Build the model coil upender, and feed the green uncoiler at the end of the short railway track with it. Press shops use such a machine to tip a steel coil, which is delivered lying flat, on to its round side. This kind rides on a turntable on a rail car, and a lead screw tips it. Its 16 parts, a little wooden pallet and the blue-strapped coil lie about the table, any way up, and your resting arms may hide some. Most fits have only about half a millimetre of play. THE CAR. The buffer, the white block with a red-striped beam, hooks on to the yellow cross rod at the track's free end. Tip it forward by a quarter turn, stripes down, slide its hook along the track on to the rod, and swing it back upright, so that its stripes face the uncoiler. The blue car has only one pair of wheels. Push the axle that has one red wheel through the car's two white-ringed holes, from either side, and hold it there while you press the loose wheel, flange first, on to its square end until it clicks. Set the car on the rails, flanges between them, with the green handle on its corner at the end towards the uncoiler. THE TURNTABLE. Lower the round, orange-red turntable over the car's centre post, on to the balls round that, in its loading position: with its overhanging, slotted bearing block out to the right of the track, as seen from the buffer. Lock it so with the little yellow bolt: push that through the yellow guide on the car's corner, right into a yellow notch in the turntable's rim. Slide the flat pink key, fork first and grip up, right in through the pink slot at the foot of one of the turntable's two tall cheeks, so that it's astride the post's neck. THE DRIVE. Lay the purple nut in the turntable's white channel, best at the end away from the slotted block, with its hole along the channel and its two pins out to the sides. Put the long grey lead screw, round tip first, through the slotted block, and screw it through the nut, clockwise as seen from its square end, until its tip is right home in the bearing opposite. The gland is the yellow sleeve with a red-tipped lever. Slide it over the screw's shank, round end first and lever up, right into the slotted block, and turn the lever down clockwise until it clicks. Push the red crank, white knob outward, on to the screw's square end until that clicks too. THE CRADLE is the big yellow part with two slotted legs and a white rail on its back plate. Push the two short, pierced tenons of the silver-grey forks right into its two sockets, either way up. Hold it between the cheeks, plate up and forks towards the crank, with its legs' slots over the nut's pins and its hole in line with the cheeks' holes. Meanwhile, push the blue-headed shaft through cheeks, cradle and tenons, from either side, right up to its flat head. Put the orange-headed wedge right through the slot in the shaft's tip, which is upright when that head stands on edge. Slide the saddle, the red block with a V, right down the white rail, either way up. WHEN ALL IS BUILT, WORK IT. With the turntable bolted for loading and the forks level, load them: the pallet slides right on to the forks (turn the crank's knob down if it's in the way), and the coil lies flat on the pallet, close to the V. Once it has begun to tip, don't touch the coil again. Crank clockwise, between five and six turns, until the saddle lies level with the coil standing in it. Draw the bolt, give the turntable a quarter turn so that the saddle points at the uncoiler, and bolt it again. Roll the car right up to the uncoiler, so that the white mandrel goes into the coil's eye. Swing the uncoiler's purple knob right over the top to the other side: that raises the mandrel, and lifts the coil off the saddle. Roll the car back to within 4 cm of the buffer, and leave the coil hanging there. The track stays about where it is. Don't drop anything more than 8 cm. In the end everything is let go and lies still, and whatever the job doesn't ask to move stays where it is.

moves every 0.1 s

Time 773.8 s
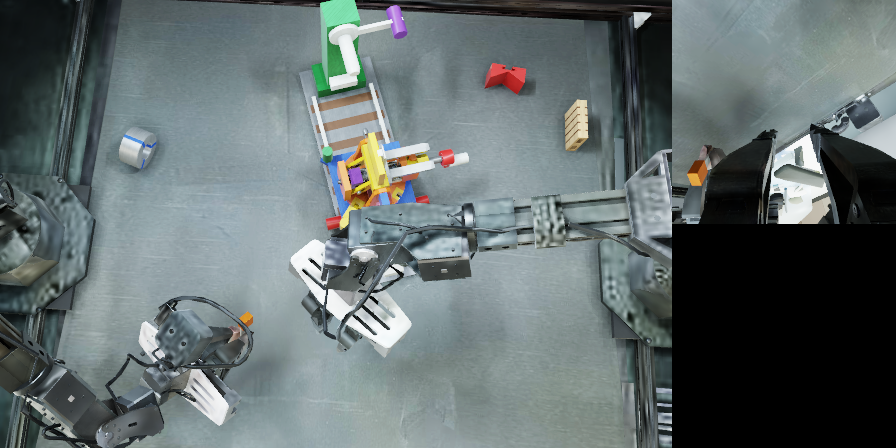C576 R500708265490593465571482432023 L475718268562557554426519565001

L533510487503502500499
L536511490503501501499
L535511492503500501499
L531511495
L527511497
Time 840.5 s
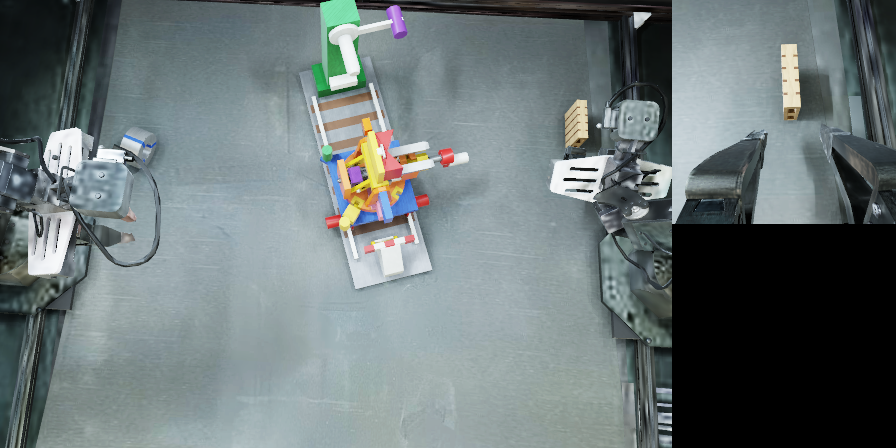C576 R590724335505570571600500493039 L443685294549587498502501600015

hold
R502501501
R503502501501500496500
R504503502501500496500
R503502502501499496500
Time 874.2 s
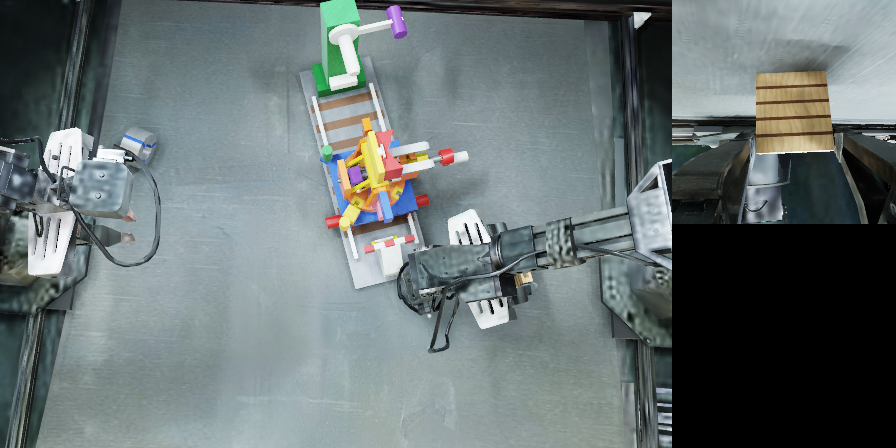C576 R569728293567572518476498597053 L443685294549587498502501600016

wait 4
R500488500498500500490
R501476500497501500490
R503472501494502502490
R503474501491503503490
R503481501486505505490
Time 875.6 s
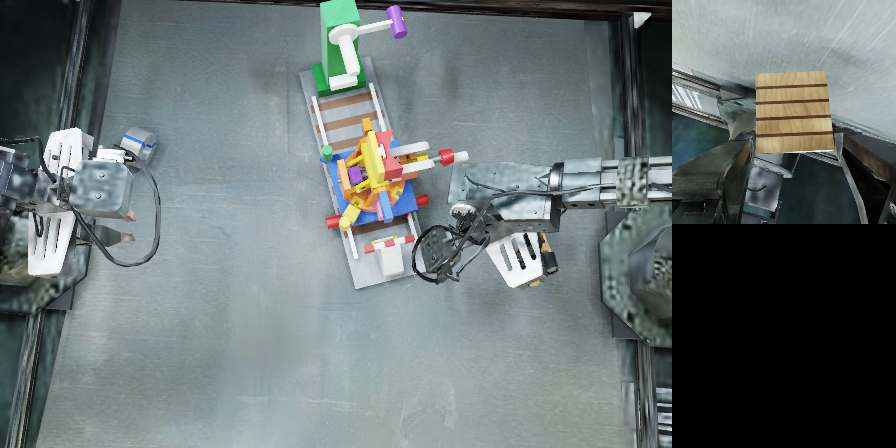C576 R572715295556581485482530594053 L443685294549587498502501600016

R501495498483506513490
R500495498483506514490
R498495498484506515490
R498494499485506516490
R496493500487505517490
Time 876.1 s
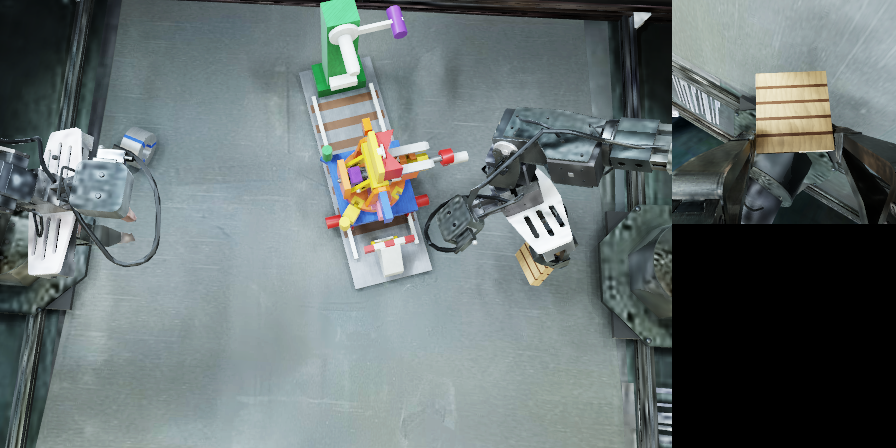C576 R572712295535585461480547586053 L443685294549587498502501600016

R494493500488505518490
R493493501489505519490
R492493502490506519490
R492492502492506520490
R491491503493506520490
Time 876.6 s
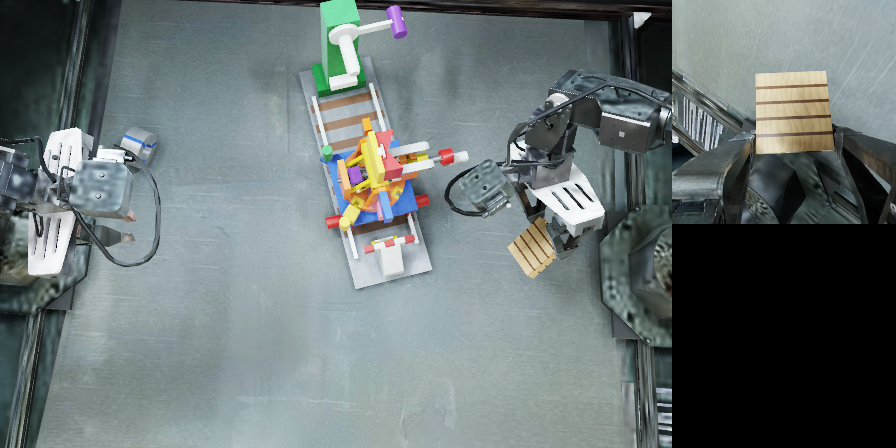C576 R570708296506586449471551581053 L443685294549587498502501600016

R490491505495506521490
R490491506496506521490
R489491508497507521490
R489490509498506521490
R487492512500507521490
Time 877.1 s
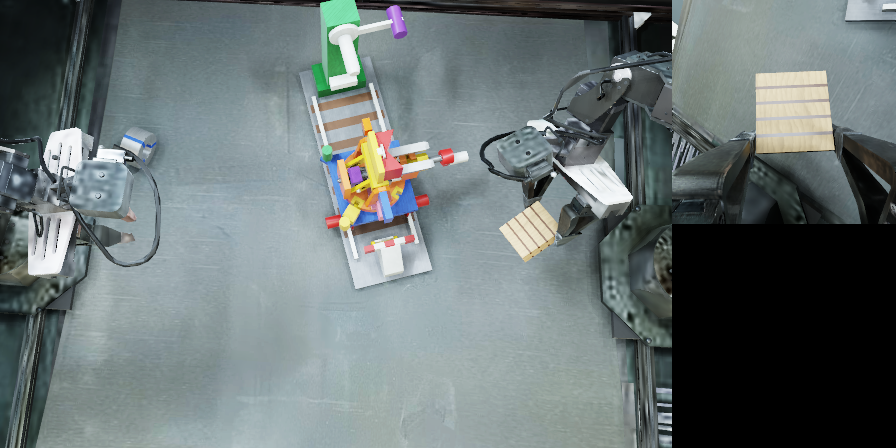C576 R566704300474581448462541583053 L443685294549587498502501600016

R484492514501507521490
R478498518503508520490
R473501522504508520490
R471506528505509518490
R470509531505510517490
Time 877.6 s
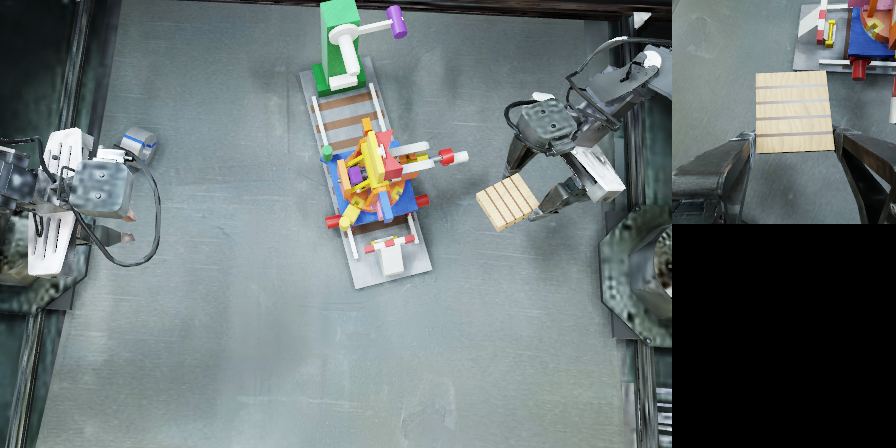C576 R557703310446573459460521589053 L443685294549587498502501600016

R478508524503508511490
R482509525504508509490
R484510525504508509490
R485510526504509508490
R487509523503508506490
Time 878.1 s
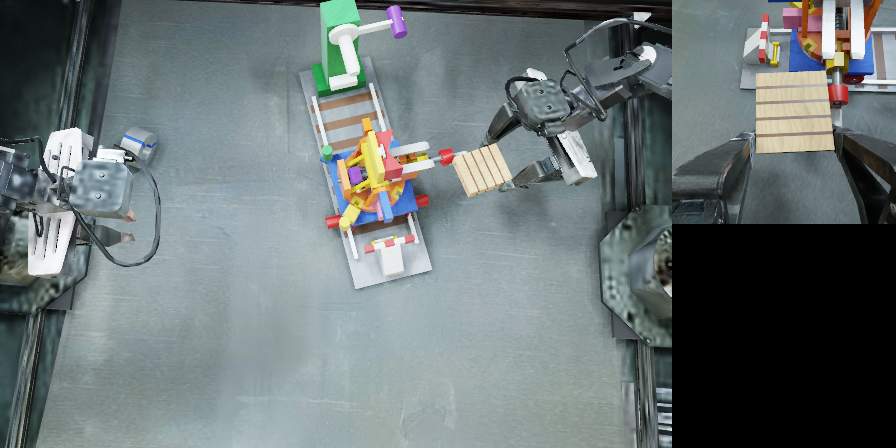C576 R551707321432568473468506595053 L443685294549587498502501600016

R489509519502507504490
R491508516502506503490
R493507514501506502490
R495506510500504502490
R493505508500503501490
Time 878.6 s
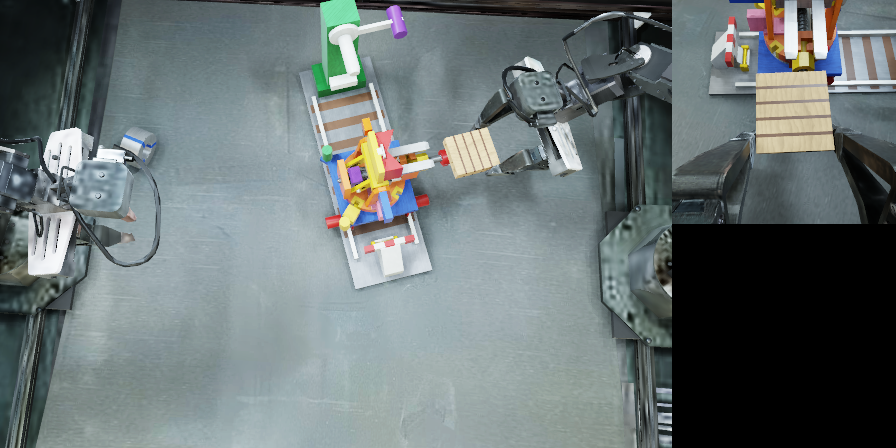C576 R548709327427566481474499597053 L443685294549587498502501600016

R492505506499503501490
R491505505500503501490
R489504503
R490503502500502501490
R493502501
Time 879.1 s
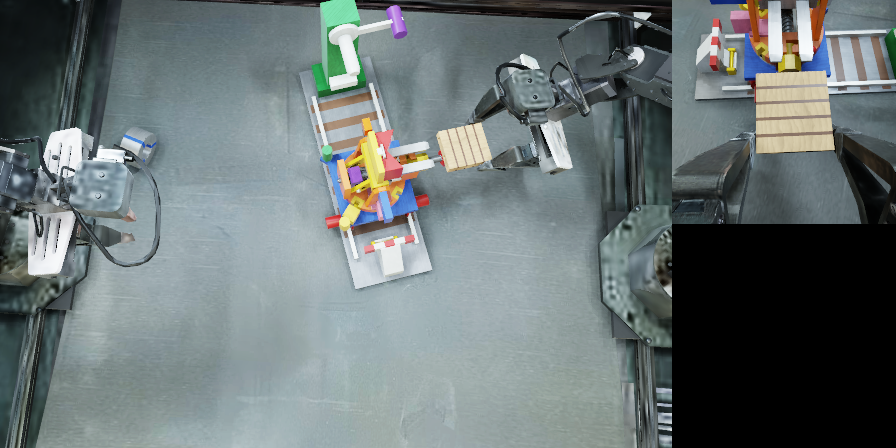C576 R546710329426566485478497597053 L443685294549587498502501600016

R495502500
R496502499
R496502499
R497502498
R497502498
R497502498
R497502499
R497502499
R497502499
R497502499
R497502499
R498502499
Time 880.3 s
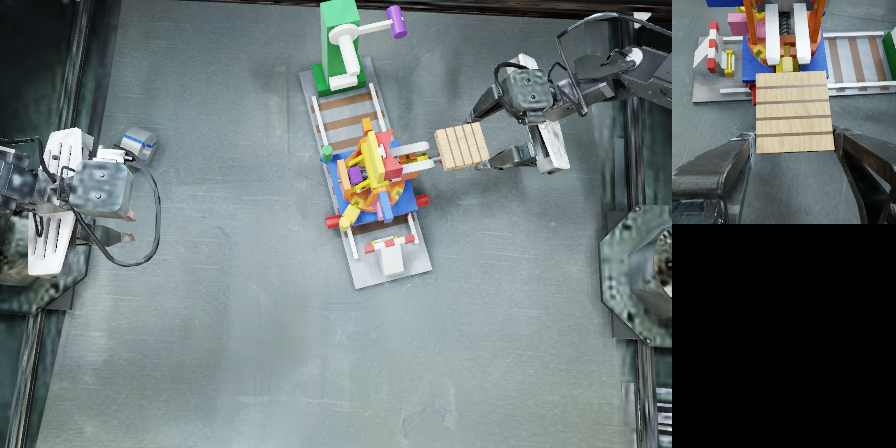C576 R545710329426565485478497598053 L443685294549587498502501600016

R498502499
R498501500
R498501499
R498501500
hold
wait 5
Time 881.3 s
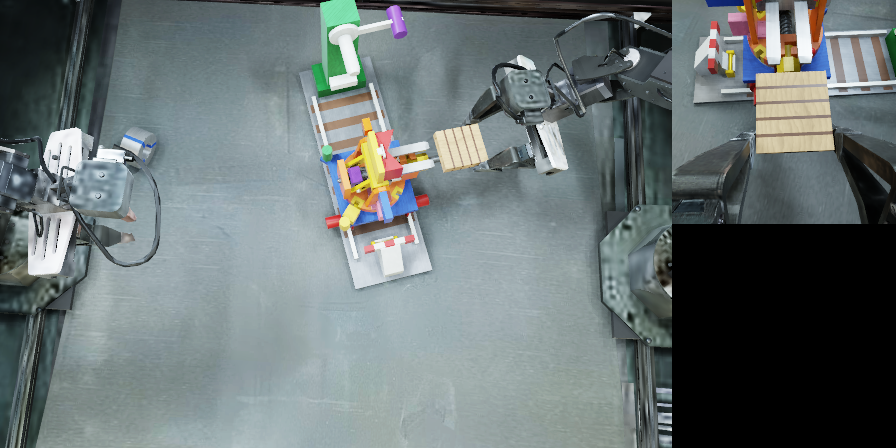C576 R545710329426565485478498598053 L443685294549587498502501600016

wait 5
R499499499
R498498499500500498490
R498498499
R497498499500500498490
R497499500
R496499499
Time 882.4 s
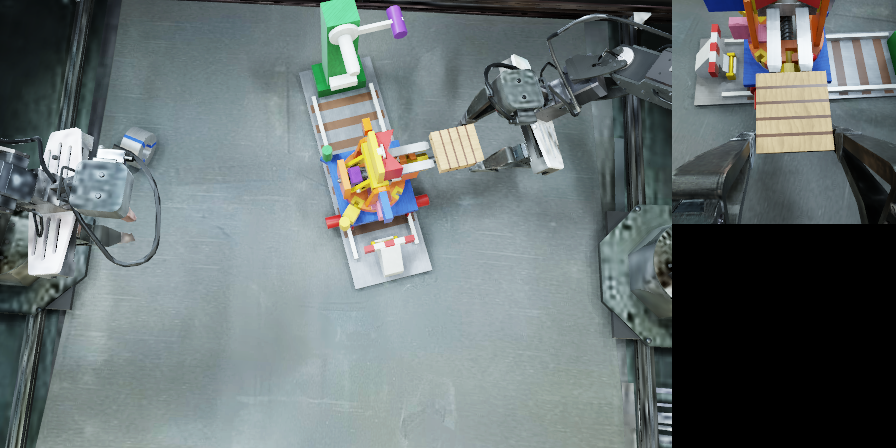C576 R544710329427567484478498597053 L443685294549587498502501600016

R497500499
hold
hold
hold
hold
R497500500
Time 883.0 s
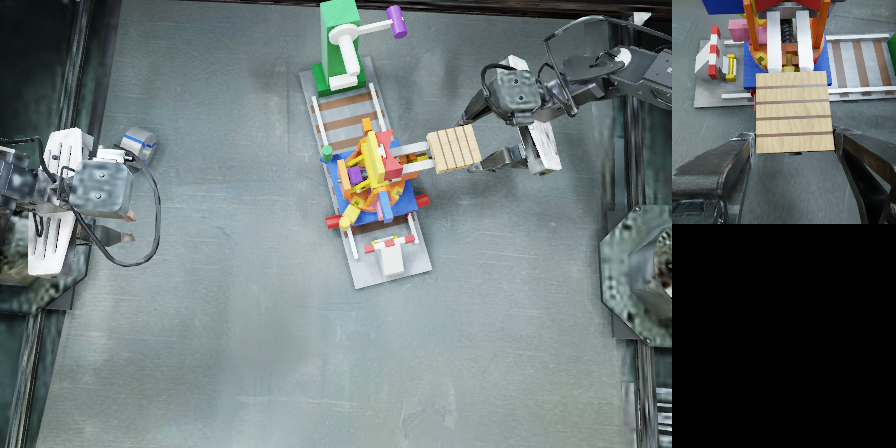C576 R543710329427567484478499597053 L443685294549587498502501600016

R494500499
R494500498
R493500498
R493500498
R493499498
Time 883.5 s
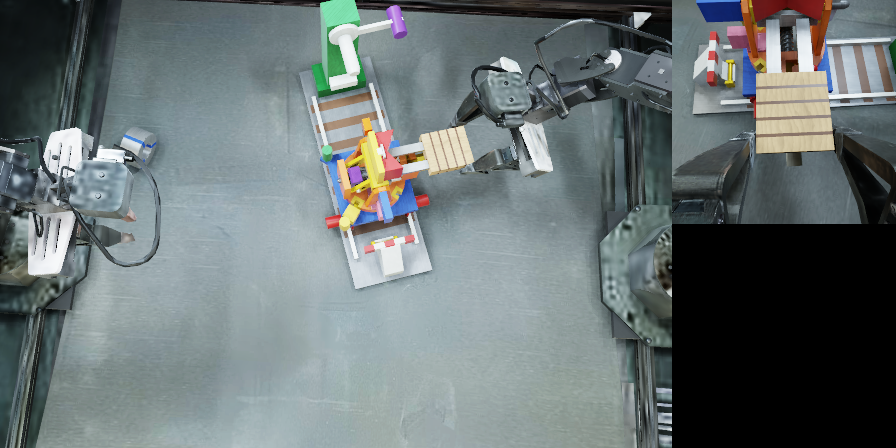C576 R540710328427567484478499597053 L443685294549587498502501600016

R493499499
R493499498
R493499499
R493499499
R492499498
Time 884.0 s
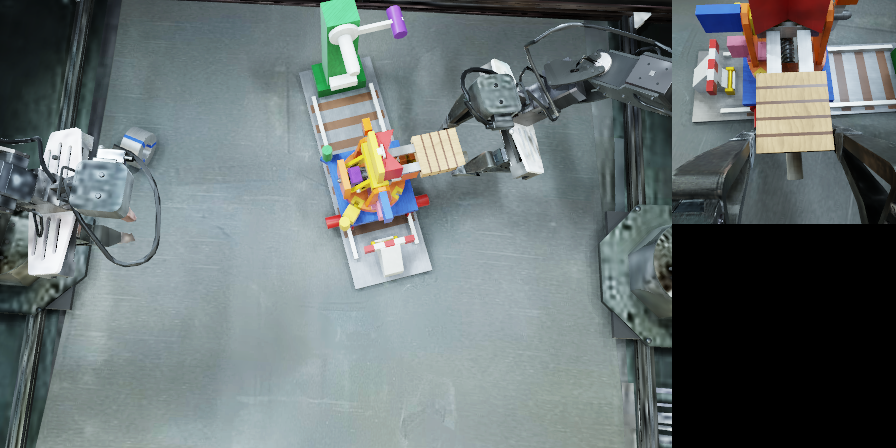C576 R537710327428567484478499597053 L443685294549587498502501600016

R493499498
R493499498
R492499499
R493499499
R493499499
